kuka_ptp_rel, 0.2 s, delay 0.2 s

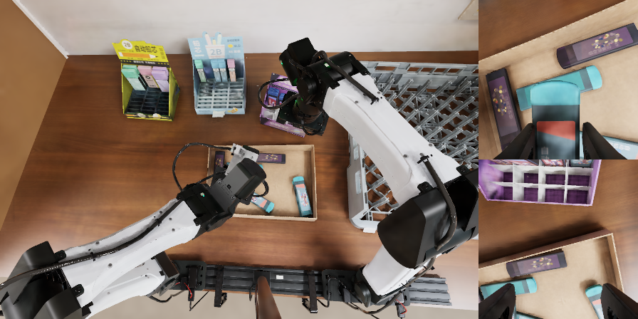R joints 26 109 100 -69 4 43, 372 -78 178, 24 4 -97, -28 -96 -11, 60. L joints -49 74 40 -23 -23 -20, 256 68 106, 62 -9 -78, -31 -94 -13, 30. Camera 40 10 750, 37 9 -93, 5 -100 -7

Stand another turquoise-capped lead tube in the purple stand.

R: PTP_REL {A1 -0.32, A2 0.58, A3 1.03, A4 -2.39, A5 -4.56, A6 0.10}
R: GRIP(61.2)
L: PTP_REL {A1 -2.06, A2 0.50, A3 -0.63, A4 3.86, A5 -3.13, A6 2.21}
L: GRIP(18.9)
